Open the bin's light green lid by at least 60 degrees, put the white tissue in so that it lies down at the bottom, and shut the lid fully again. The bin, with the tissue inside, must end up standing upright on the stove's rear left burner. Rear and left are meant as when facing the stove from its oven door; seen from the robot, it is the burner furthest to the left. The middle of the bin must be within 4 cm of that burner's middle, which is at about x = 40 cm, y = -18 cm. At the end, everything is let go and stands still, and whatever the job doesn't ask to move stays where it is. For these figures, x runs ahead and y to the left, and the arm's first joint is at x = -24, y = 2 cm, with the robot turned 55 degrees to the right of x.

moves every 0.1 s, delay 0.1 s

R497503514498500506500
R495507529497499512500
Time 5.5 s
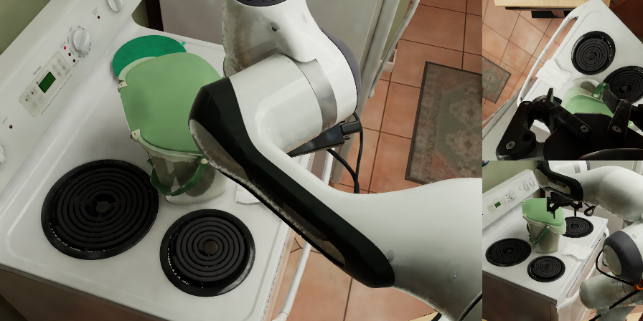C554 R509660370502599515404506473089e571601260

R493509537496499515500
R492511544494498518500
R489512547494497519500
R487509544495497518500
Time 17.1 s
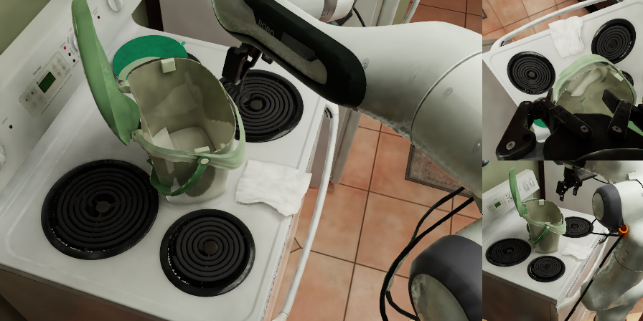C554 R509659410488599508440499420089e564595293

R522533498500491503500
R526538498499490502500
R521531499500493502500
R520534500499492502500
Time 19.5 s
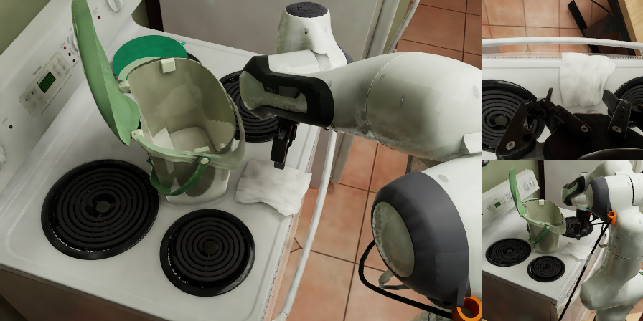C554 R527711407498599489468489406089e559597308

R501514499503497501500
R502512499503497501500
R502509499503498502500
R502506499503498502500
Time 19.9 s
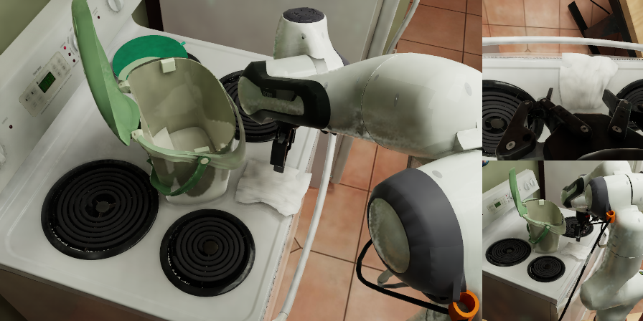C554 R527714407499599489469489406089e559597309

R501504500503498502500
R501504500503499502500
R501504500503499502500
R502503499503499502500
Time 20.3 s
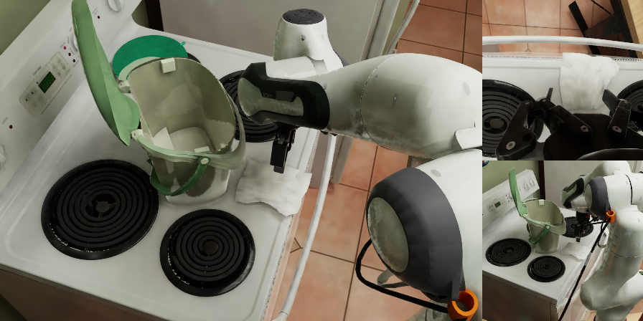C554 R527715407499599490470490405089e559597309

R502502498
R502499497
R501497497
R501496498
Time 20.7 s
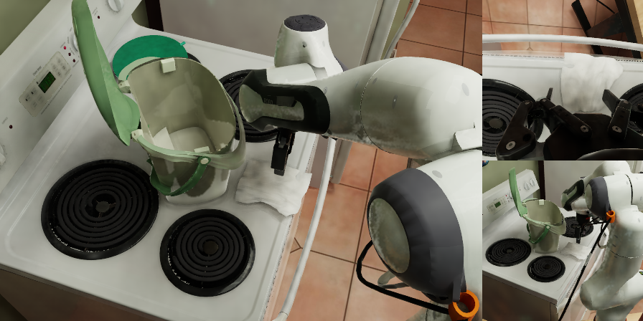C554 R527716407498600492471492405089e559597308

R500497499
hold
hold
hold
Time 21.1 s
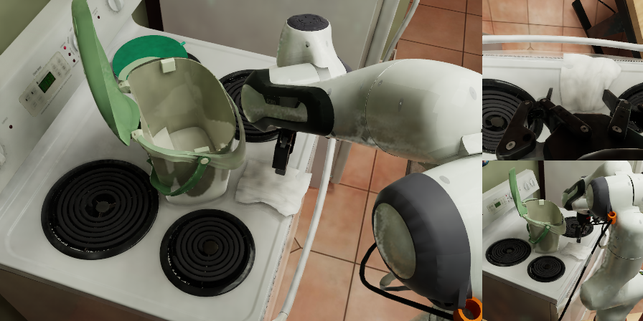C554 R527715407498600492471492405089e560597307

hold
hold
hold
hold
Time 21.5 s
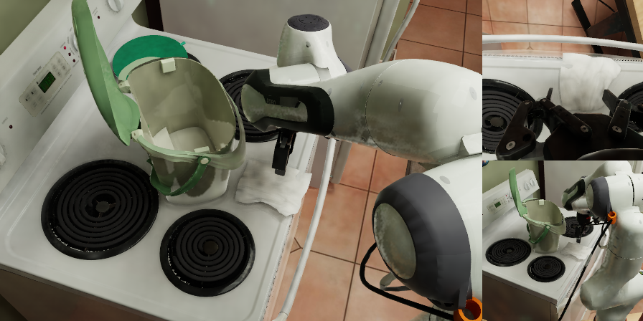C554 R527715406497600492471492405089e559597307

R499514500
R498527499
R497539498
R496547498
R496540499
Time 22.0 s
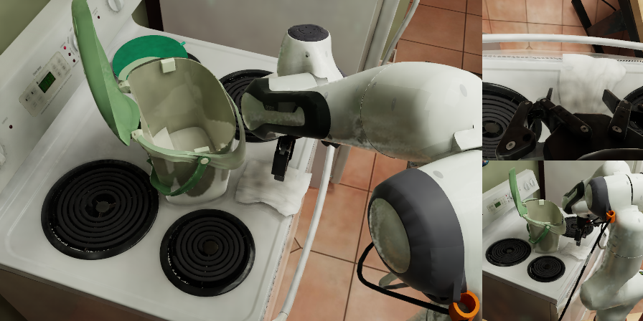C554 R527723405497600492470492405089e558598310

R495532500
R495522501
R495516501
R495510501
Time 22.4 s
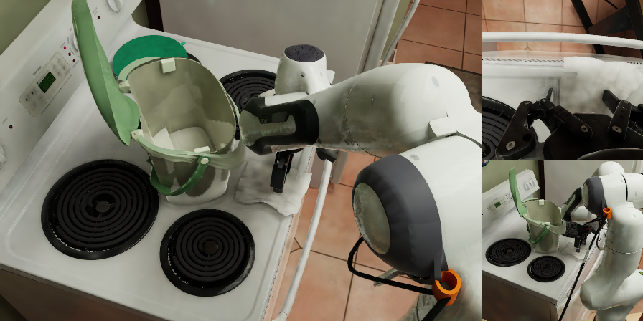C554 R527731405497600492470491405089e556599314

R495506501
R495503500499500500482
R496502500499500500482
R496501499499500500467
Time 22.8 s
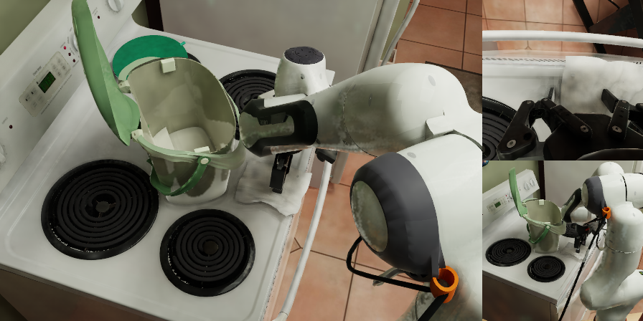C554 R527731406497600493470492405075e556599315

R498502498498500499478
R500501498498500499465
R500501497498500499470
R502503498498500498460
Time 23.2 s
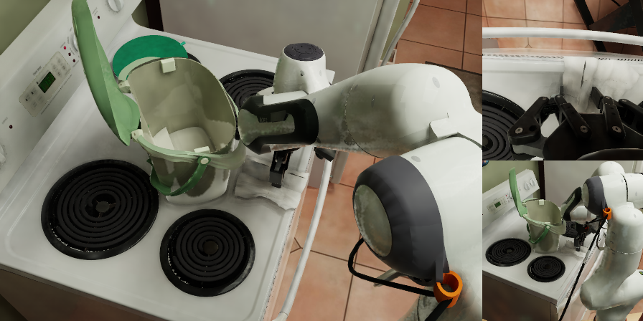C554 R525729406496600493470492405043e556599314

R503505498498500498460
R504507498497500498467
R504508498497500498478
R505508498497500498486
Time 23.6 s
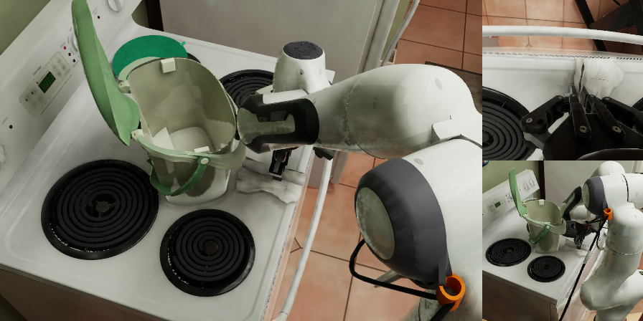C554 R525728406496600494471493405012e557598313

R505508498497500498488
R505508498497500498489
R505508498497500498489
R505508498497500498490
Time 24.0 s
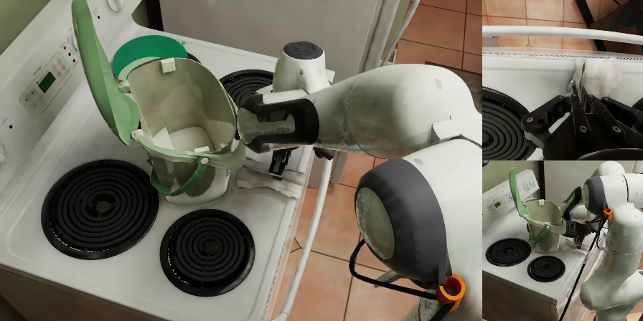C554 R525728406496600494471493405010e557598313

R505508498497500498490
R505508498497500498490
R505508498497500498490
R505492500497500498490
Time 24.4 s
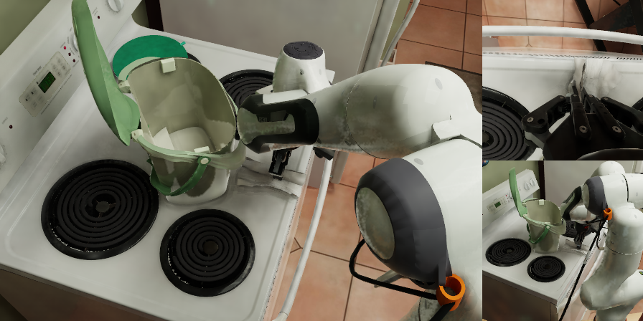C554 R525728406496600494471493405010e557598313

R506475501497500498490
R506456503498504498490
R507438505498507498490
R508424505499513497490
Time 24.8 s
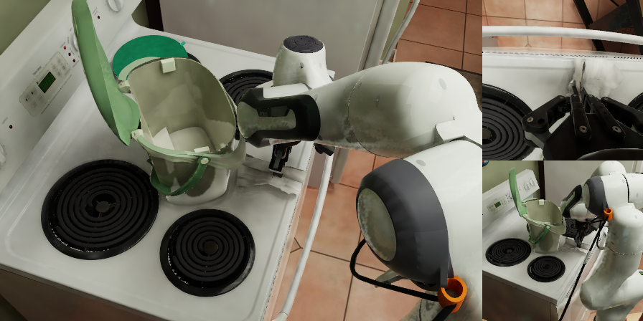C554 R525722407495600493469491405010e558598310

R509416504500518496490
R511415504500522495490
R512415503500523494490
R512417503500524494490
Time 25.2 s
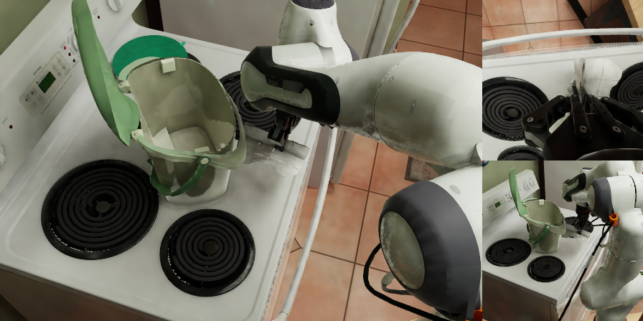C554 R525699409493600494453492412010e561596303

R512419504500525494490
R512420504499525494490
R512420504499525493490
R512442503499518493490
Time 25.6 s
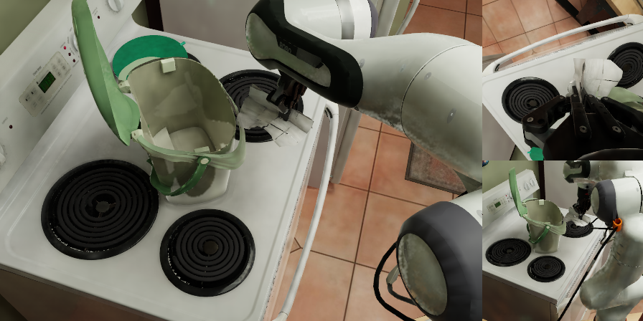C554 R525674411493600497433493426010e563595298

R511464501499512494490
R511484499498507494490
R511493498498505494490
R511495498498504494490
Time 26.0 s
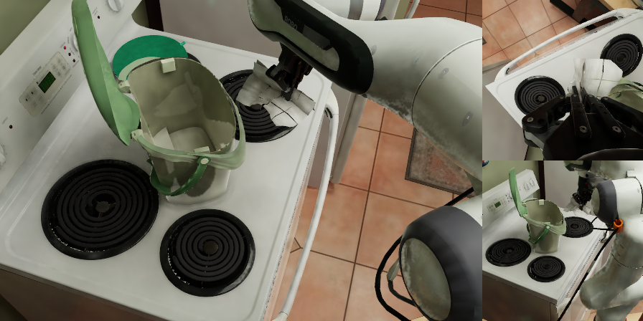C554 R525669412493600498430493429010e564595297

R511495499498504494490
R508495500498503495490
R505495501499502497490
R502497502
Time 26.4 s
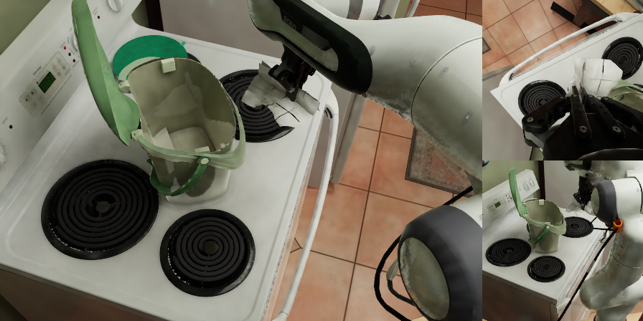C554 R528668411498600496427496431010e563595298

hold
hold
hold
hold
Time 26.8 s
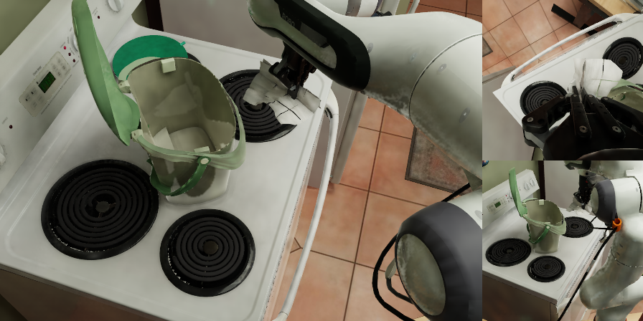C554 R528668412498600496427496432010e563595299

hold
hold
hold
hold
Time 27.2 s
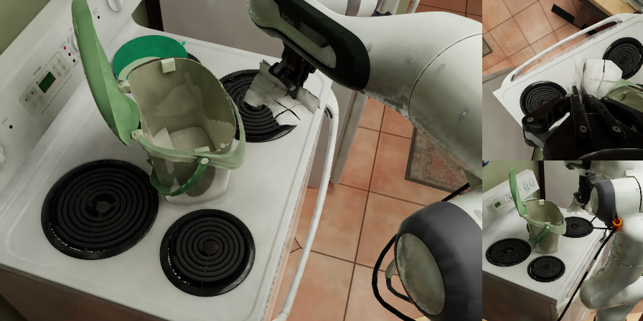C554 R528668412498600496427496432010e563595299

hold
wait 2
R484482501501505502491
R469464503502510504491
R457459504502513505491
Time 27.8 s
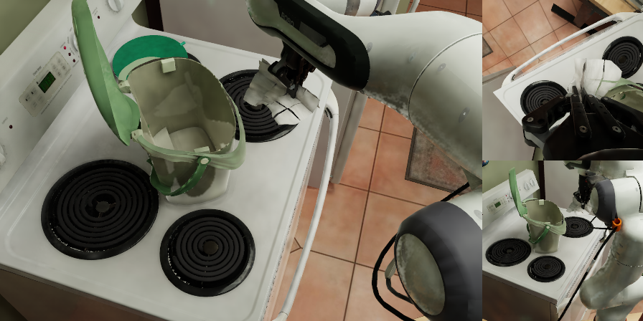C554 R526665412498600497425497434010e562595299

R450463504501514505491
R448472505500513506491
R460485506499510505491
R459494507499509505491
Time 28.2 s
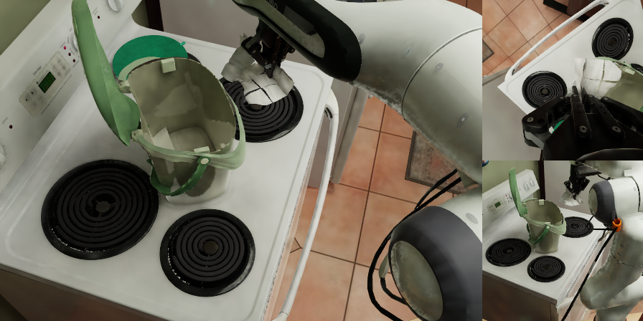C554 R513654413495600502418496444010e561596300

R456499508499510505491
R449500508499511505491
R456500508499509505491
R453502509500509505491
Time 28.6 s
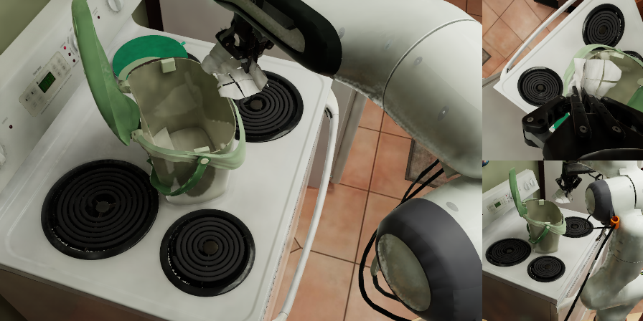C554 R503653413493600502413495451010e558596303

R451503511501510506491
R445505512502512507491
R454504511502509506491
R458515509500508505491
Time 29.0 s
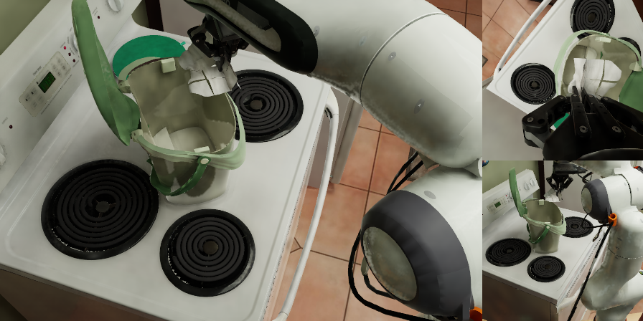C554 R491654415491600504409493459010e555597307

R461524509499507504491
R460532509498507503491
R467527508499505503491
R474532506498504502491
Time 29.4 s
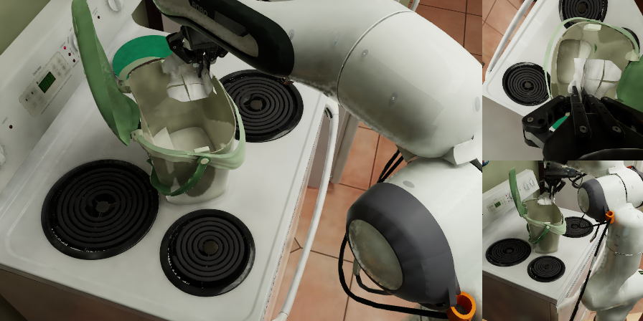C554 R483662416491600502407492465010e552599311

R481536505498502502491
R484543504498502501491
R487537502
R488541500498502501491
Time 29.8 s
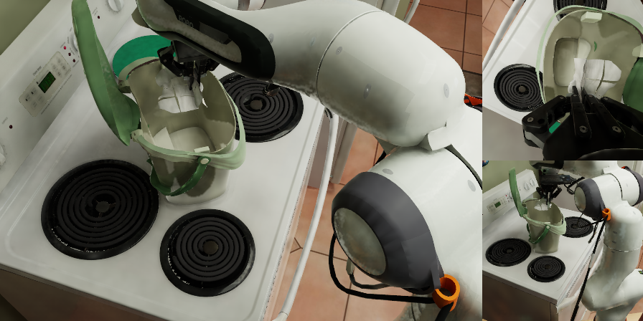C554 R480672417492600499406492466010e549600315

R489543498498501501491
R489548497498501501491
R490537498
R490539497
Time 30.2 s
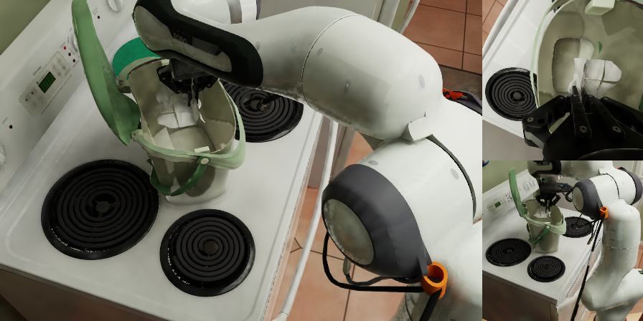C554 R479684417494600496406493466010e548602319

R490541497
R491537497
R491542496
R490546496
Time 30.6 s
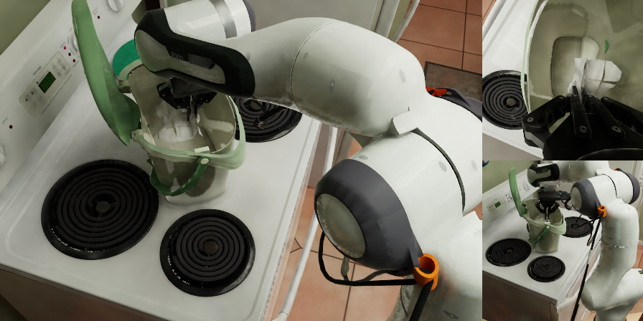C554 R477694417494600496406493466010e546603321

R491541496
R491544496
R491546496501502502491
R492540496501502502491
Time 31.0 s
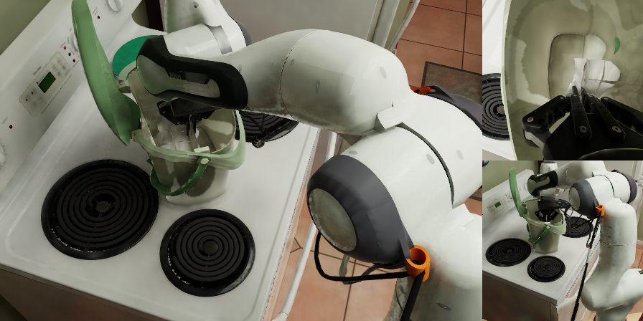C554 R476706417494600496406492466010e544604323

R493528496501502502491
R494516497502502502490
R495507498502502502526
R495503498502502502526
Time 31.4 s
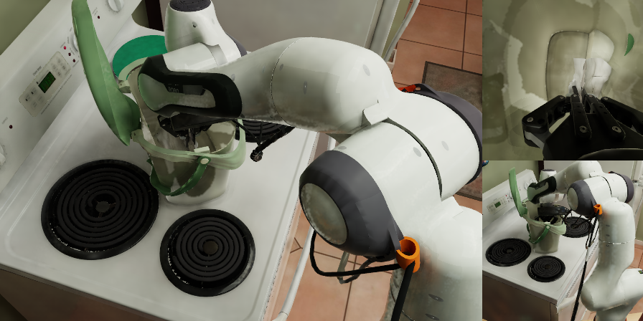C554 R476712416494600495406492466011e543606325

R496503497502502502525
R496503497502502502515
R497503497501501502505
R499501496
